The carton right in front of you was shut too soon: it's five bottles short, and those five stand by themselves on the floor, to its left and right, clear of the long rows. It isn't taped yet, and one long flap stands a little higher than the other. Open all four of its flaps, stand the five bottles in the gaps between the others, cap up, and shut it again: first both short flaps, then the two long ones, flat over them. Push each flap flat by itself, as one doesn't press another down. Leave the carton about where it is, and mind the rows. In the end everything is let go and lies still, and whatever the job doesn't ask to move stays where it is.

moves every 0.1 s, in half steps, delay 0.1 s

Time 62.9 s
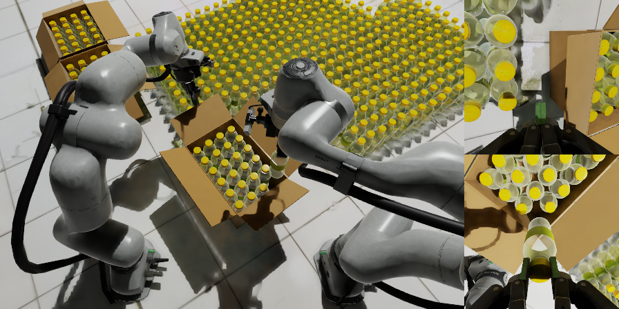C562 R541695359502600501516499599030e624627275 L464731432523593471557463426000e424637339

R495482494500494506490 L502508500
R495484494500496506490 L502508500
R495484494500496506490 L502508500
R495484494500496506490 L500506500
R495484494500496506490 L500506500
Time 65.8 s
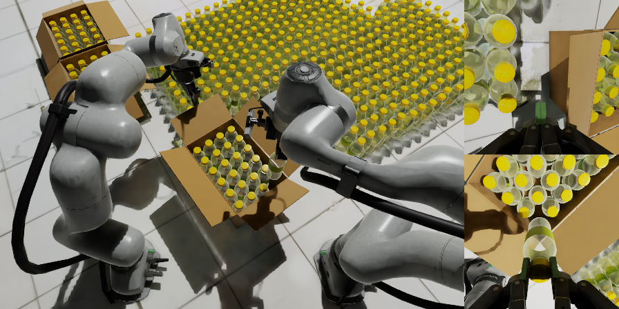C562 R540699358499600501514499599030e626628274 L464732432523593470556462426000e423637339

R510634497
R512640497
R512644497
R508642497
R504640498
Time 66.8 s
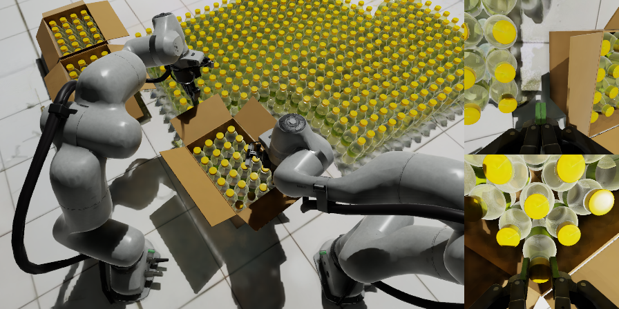C562 R542743357499600501515499599030e618625281 L464732433523593471556462426000e423637340

R498528500500500498510
R498516500500500498510
R498512498
R496488496
R497464494
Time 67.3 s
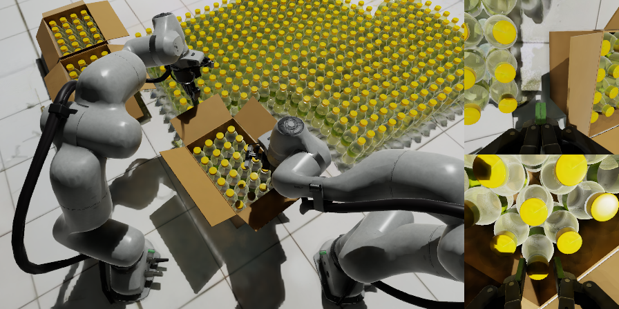C562 R541745358498600502515499599040e617624282 L464732433523593471556462426000e423637340

R499424492
R505390486
R510362475
R513348463
R511372421504514498494
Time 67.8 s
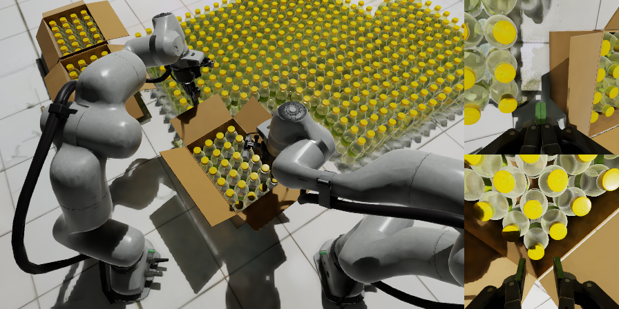C562 R539725359498600502514499599040e623627275 L464732433523593471556462426000e423637340

R504402384512530501494
R503450348520544504488
R504484328524554504493
R511510320528560506487
R515520323530564506492
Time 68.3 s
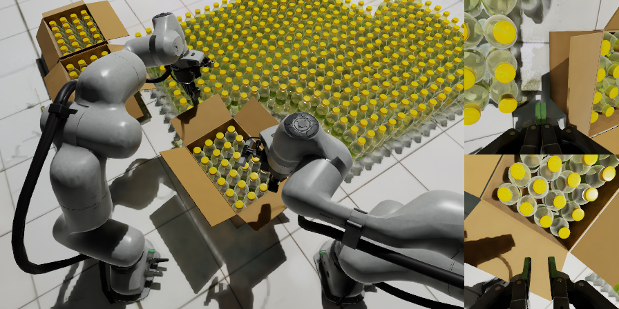C562 R534709333495599512536490593025e635639258 L464732433523593471556462426000e423637340

R518524333529564508487
R519524345529562508493
R520548381525558508489
R519572415523556508495
R521598470522552506491
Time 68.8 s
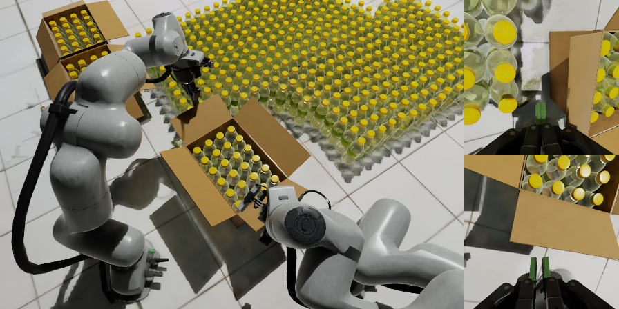C562 R533713303495595531565479573007e647657245 L464732433523593471556462426000e423637340

R523610512520550506500
R519598536518542505493
R516582544514536505500
R513552535510526505500
R508530525506516502500e489510483
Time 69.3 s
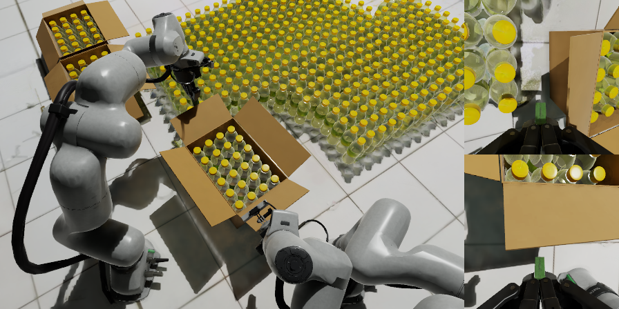C562 R535729305501592540580475555000e648662240 L464732432523593470556462426000e423637340

R507518515504512502500e493508489
R505512510502510502500
R507510511504508502500
R507510511504508502500
R507510511504508500500
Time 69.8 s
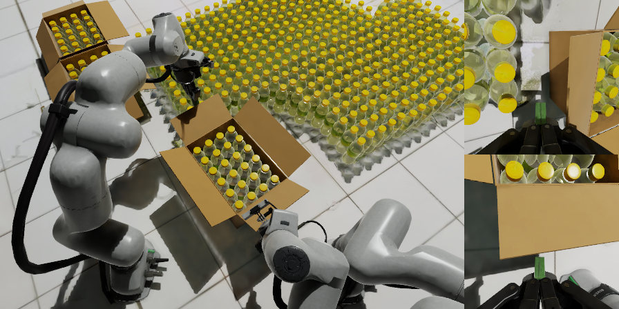C562 R535730305501592540581475554000e646663239 L464732432523593470556462426000e423637340

R507510511504508500500
R509510511502508500500
R507510511502508500500
R507510511502508500500
R507510511502508500500
R507510511502508500500
R496498530502508500500 L513488483
R482488547502506500500 L527476466
R471470558 L536456455
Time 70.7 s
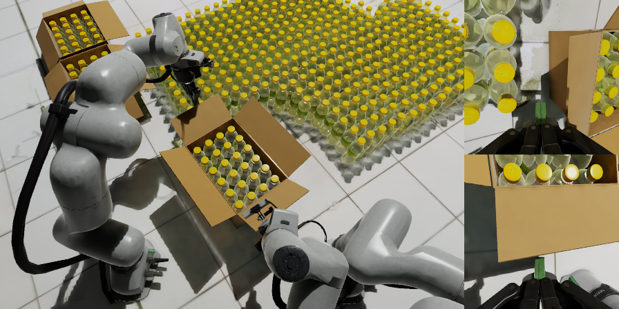C562 R534729307501591541583476551000e644662237 L465732432523592470556462426000e423637338

R467456557 L538440447
R452442568 L550424424
R439434579498496494500 L560416403
R430446589497496494500 L570428385
R428458592497496492500 L572444376
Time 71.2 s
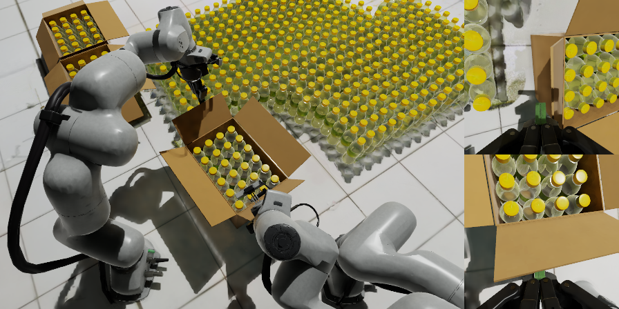C562 R527721318499590543584477549000e633658234 L474720424523592470555462425000e423633332

R426484594495496492500 L573482374
R424504594495496492500 L569512373
R425532588495496492500 L564548385
R427554582495494492500 L557574396502494500500
R436574569495494492500 L543588415504494500500
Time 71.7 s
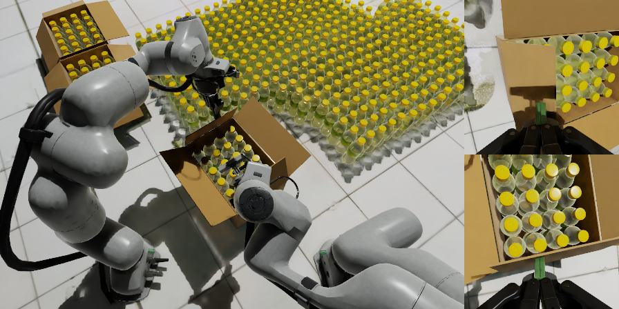C562 R514720338500590543585477548000e610644240 L490719402523592468554461425000e423628320

R443584556495494494500 L532594432504494500500
R457580537497494494500 L518584451504494500500
R466574523496496496500 L511572463504494500500
R475562510 L506562476506494500500
R482554503 L505560484506496500500
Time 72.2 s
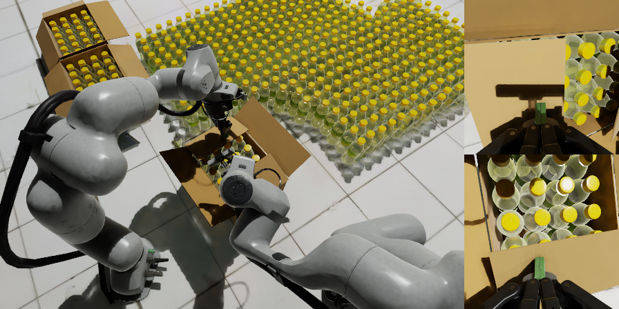C562 R507734346501591542583476550000e596636250 L494734393523592468555460426000e425627318

R488542499 L505548490
R492534499 L505538492
R496524500 L504526494
R500516500 L504522494
R502476498 L504484494
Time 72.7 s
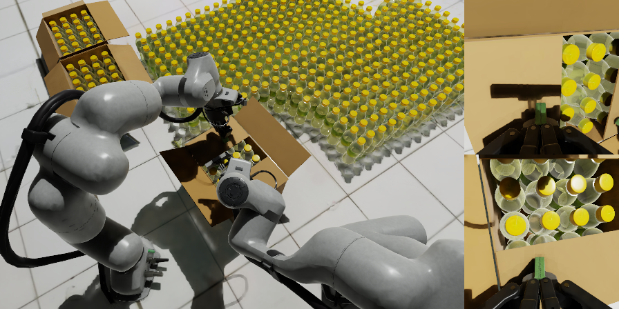C562 R506738346501591541583476550000e593634253 L494738393523592468555461427000e425627318

R502436498 L504448494
R512384505 L497396492
R525344510500496494500 L489354485
R565358535492492499500 L446356467506496498500
R601390561484490503500 L405376454512496497500
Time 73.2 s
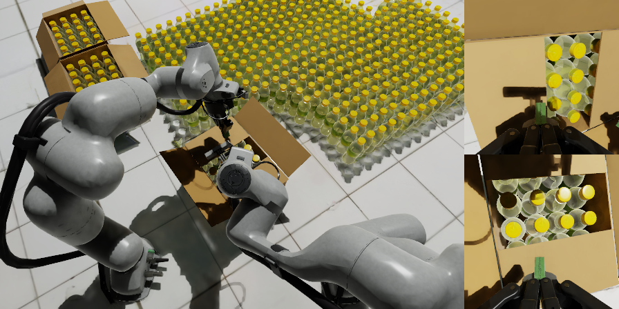C562 R506723349499592540584479550000e597634252 L495725392524592468554460426000e422626314

R636442581473490506500 L363426437516494495500
R649482589465490509500 L338468418519496494500
R651510589459488513500 L325496405521498494500
R648518584457486514500 L324510399523500492500
R640520584457486514500 L326514399525500490500
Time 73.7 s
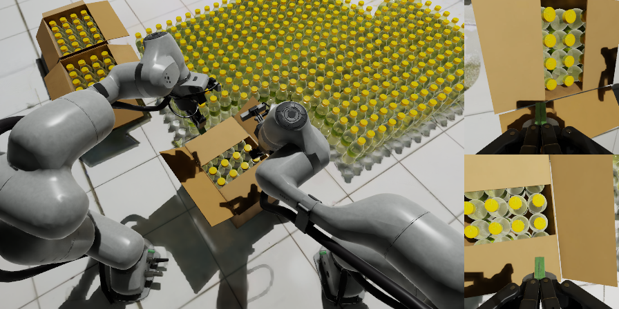C562 R535710370490597524584495554000e606632256 L469711383530592476554463425000e409623289

R635520589456486516500 L330514402527500490500
R633516593456486516500 L339516404527498490500
R628512599456486516500 L347518407527498490500
R607532589459486515500 L383548416525500490500
R584554577461488513500 L414576425523500492500
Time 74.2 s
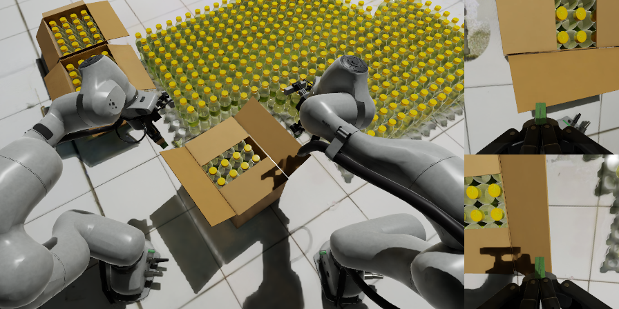C562 R563711387478597502581517557000e607626273 L439711369537592487553468422000e399630262

R535588541463488511500 L466604445521502492500
R497612512463486511500 L503618466521502494500
R477606490469486509500 L522608482518502495500
R471588484473488508500 L527588490514500495500
R479554488484492505500 L525556494512500497500
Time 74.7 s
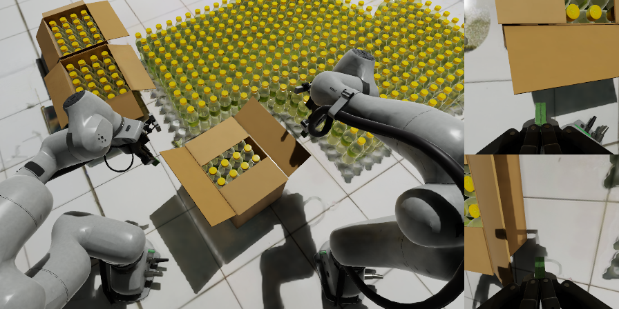C562 R567728391471594483577534555000e604622291 L436729362540591495552472419000e397636250

R484526495492494503500 L518530497510502497500
R488510497496494502500 L514514499508502499500
R490504497498494502500 L512508499506502498500
R490504497498494502500 L512508499506500498500
R490506495496494502500 L512508499506500498500
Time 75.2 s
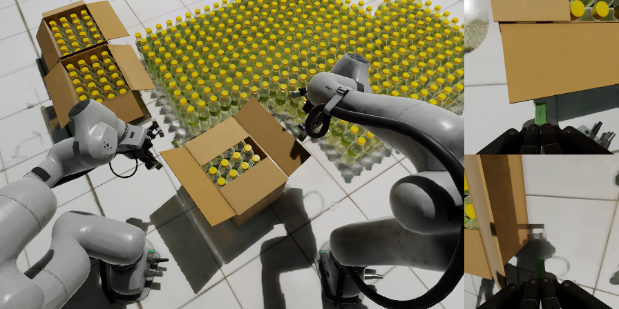C562 R566731391470593480576536554000e604622296 L437731362540591496552473419000e396636250

R491506493496494500500 L512508499506500498500
R493508493496494500500 L512508499506500498500
R493508493496494500500 L512508499506502498500
R493508493496494500500 L510506497
R493508493496494500500 L506504497
R493508493496494500500 L504502498
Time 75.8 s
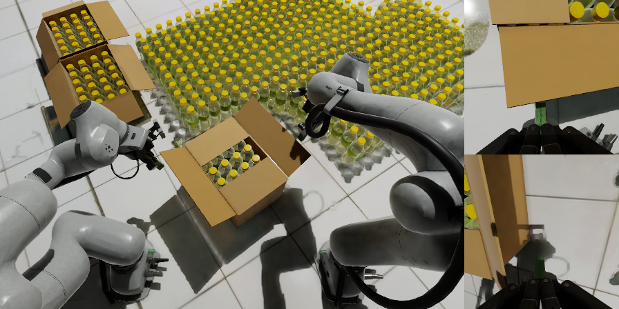C562 R566731391470593480576536554000e604622296 L438732362541591497551475418000e395637250

R495508494496494500500
R498506496 L502502498
L502502498
hold
hold
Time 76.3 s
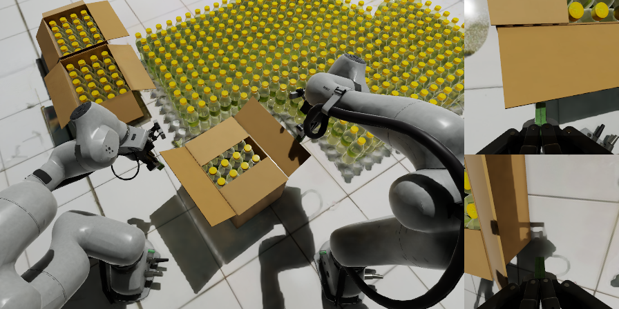C562 R565732391470593479575536556000e603622297 L438732362541591498551475418000e395637249

R502498498
hold
hold
hold
R502500498
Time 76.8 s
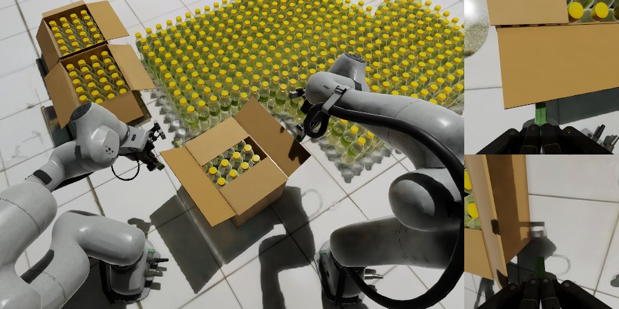C562 R565731391470593478574537556000e604622297 L438732362541591498551475418000e394637249

R502500498
R481478482 L517492513
R461456465 L532482525
R449438458 L543464534
R446428453 L545448538
R435420442502506498500 L564432555496498504500
R421418431502508500500 L581422569494496503500
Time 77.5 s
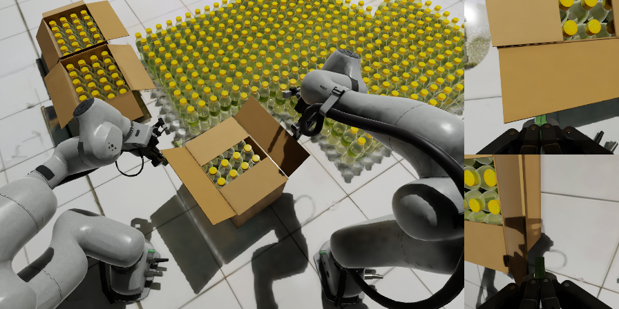C562 R557723385471593476572537558000e604622292 L445726366543590501550477417000e393635253

R406434420502508500500 L594434578494498505500
R399448413502508500500 L598450580492498505500
R399482411502508500500 L601480585492498505500
R403512410500510500500 L603504591492498505500
R413548417500510502500 L601536589492498505500
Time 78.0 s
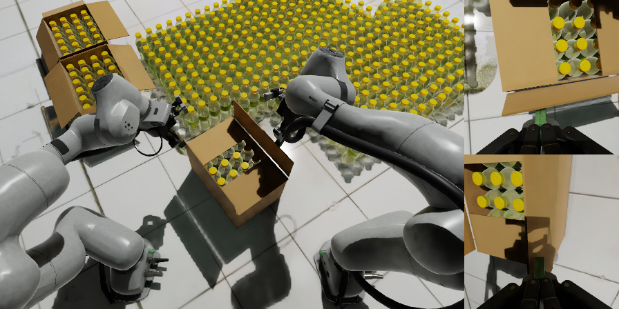C562 R538714371472593476572537559000e605623283 L462716378543590501550477417000e397628267

R422574429502512502500 L599558586492498505500
R438590445504512502500 L586580575492498505500
R453596458504512500500 L573590564492498505500
R468590473504512500500 L552588548494500503500
R477584484502512500500 L537578537
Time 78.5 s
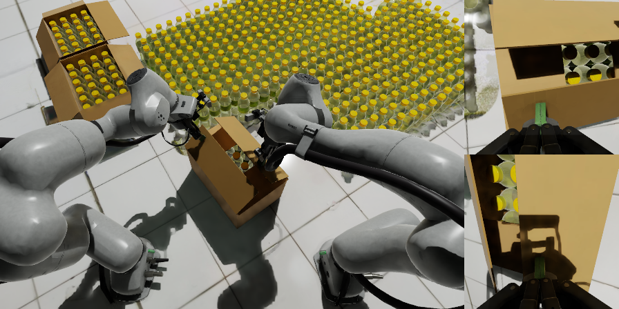C562 R526727360472593476572537559000e604623283 L476728389542591500552476418000e406623287

R487574493502512500500 L524566528
R490566497502510500500 L516556519
R494552500504508502500 L513542515
R496540502504508502500 L511532511
R498528502504506502500 L509520509
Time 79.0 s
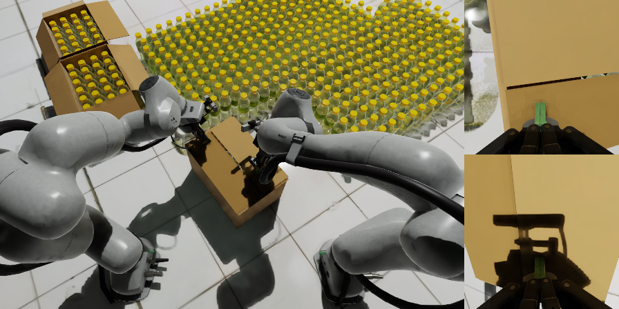C562 R524737359472593475573537557000e602622286 L478737392542591499552475418000e410622296

R500520502506506502500 L507520507
R502478502506506502514 L505480506498502502514
R502440502506506502505 L503442506498502502505
R528396502508506497520 L481398506497498510519
R558362499511506491511 L453366504497494518511
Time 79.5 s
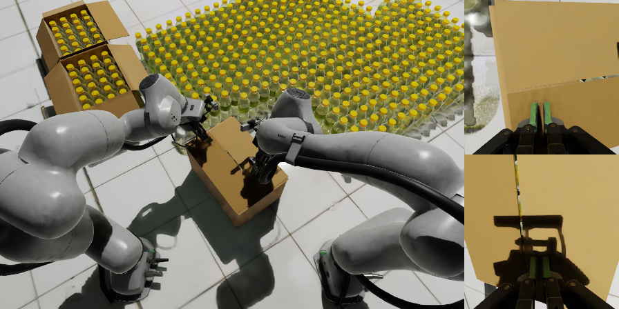C562 R523732359471593476573538558007e604623283 L479732393542591500551476418007e410622294

R606366501522508476540 L411368505495482536540
R643384500533508463539 L381384504494474552540
R651414496536510459540 L375416504493470558540
R645438492536510459540 L381440506491468557540
R617462494529510466540 L405462508492474548540
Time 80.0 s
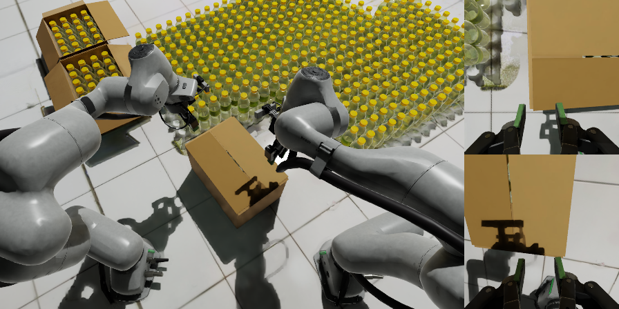C562 R543710360489599490576515563052e610627267 L461711394518598502566490425051e406623284

R595480494524510474539 L423474510493478540540
R563496495518510481530 L449486508494486528531
R540506497511510489521 L467494507495490518522
R526512498509510493512 L479498506495494514513
R520512500506510495500 L483502507495494512505
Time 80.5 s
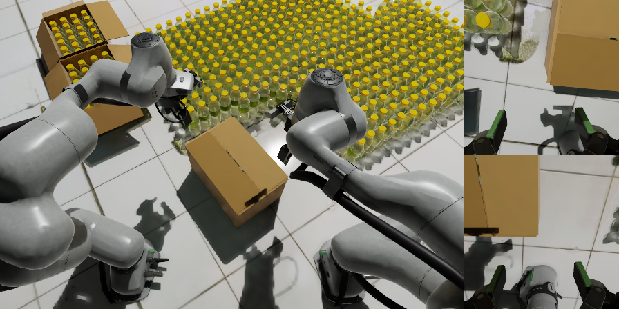C562 R553706360498600498578503563091e613632257 L453707394505600502572498430091e408623282

R518512499506510495500 L485502507495496510500
R518510501506508495500 L485500507495496510500
R516510501506508495500 L485500507495496510500
R516510501506508495500 L485500507495496510500
R516510501506508495500 L485500507495496510500
R516510501506508495500 L486500505495496510500
R516508501506508495500 L486500505495496510500
R514508501504508496500 L489500507497496508500
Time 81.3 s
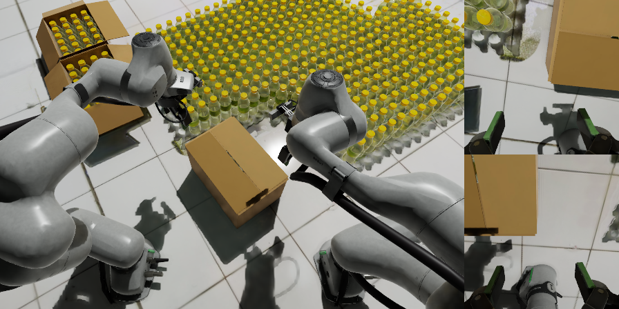C562 R554707359499600499579501562091e612632256 L453707394504600501572498431091e408623283

R508504503504506498500 L490500505497498508500
R506504502 L490500505498498506500
R504502502 L492500503498498506500
R502502502 L492500503498498506500
R502502502 L492500503498498506500
R502502502 L492500503498498506500
R502502504 L492500503498498506500
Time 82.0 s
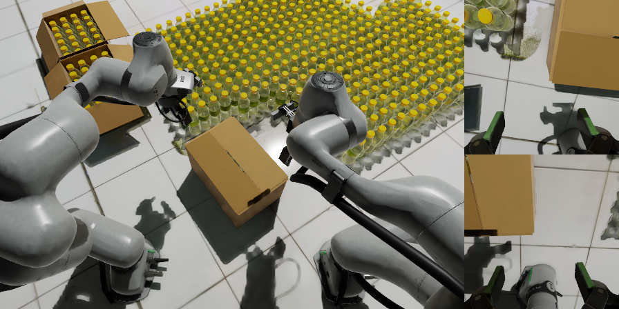C562 R555707359500600500579500561091e612633255 L452707395503600501573499431091e408623283

R502504504 L494500503
R502502504 L496500504
R502502504
R502502504
R502502504
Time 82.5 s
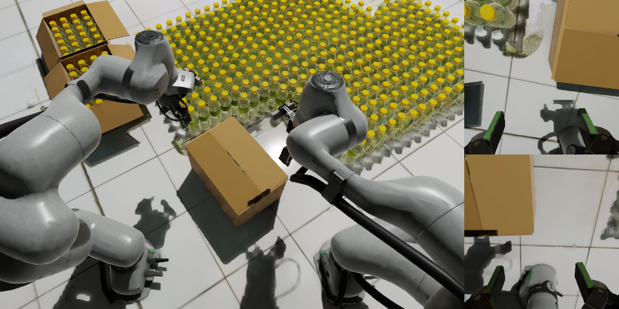C562 R555707359500600500580500560091e612633255 L452707395501600500573500432091e409623284

R502502504
hold
hold
hold
hold
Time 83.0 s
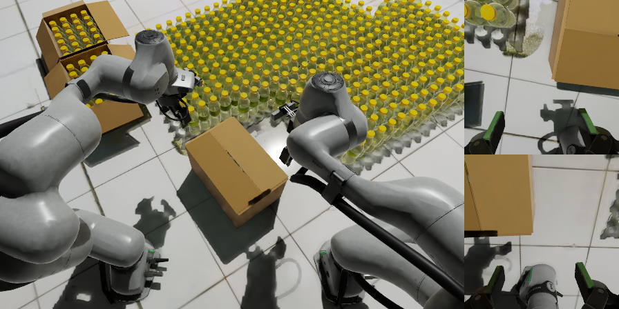C562 R556707359500600500580500560091e612633254 L452707395501600500573500432091e409622285

hold
hold
hold
hold
hold
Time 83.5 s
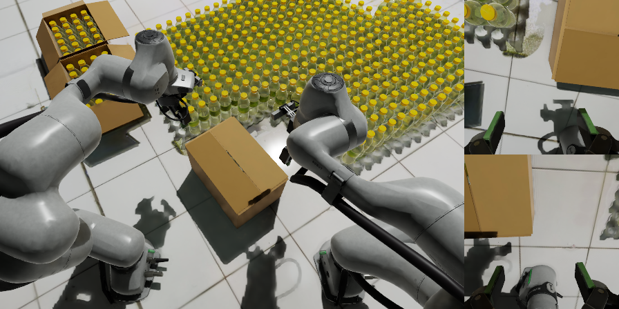C562 R555707360500600501580500560091e612633254 L452707395501600500573500432091e409622285

hold
hold
hold
hold
hold
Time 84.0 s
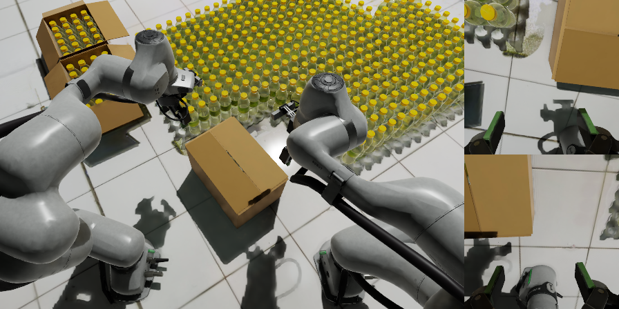C562 R555707360500600501580500560091e612633254 L452707395501600500573500432091e409622284

hold
hold
hold
hold
hold
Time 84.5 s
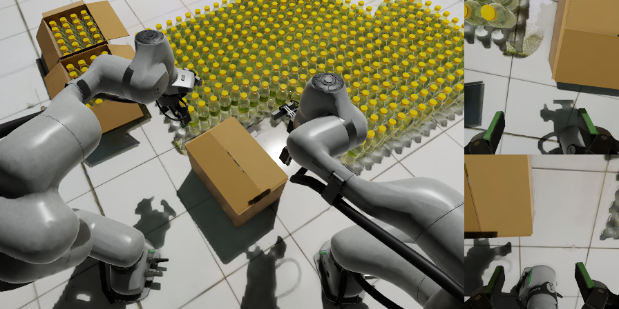C562 R555707360500600501580500560091e612633254 L452707395501600500573500432091e409623284

done
